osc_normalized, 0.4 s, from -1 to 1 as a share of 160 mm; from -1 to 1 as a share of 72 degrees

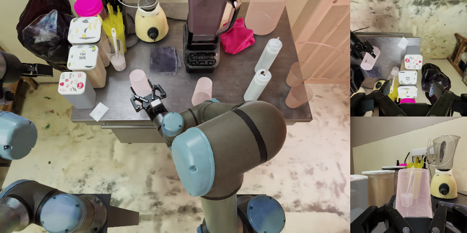R 506 115 128, 86 51 -1, 51 -86 -1, 72. L 372 368 424, 47 0 -88, -1 100 -1, 88. Camera -21 -42 1016, 40 1 -92, 0 -100 -1

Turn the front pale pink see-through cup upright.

[0.055, -0.157, 0.125, -0.068, 0.093, -0.182, -0.63, 0.000, 0.000, 0.000, 0.000, 0.000, 0.000, -1.00]
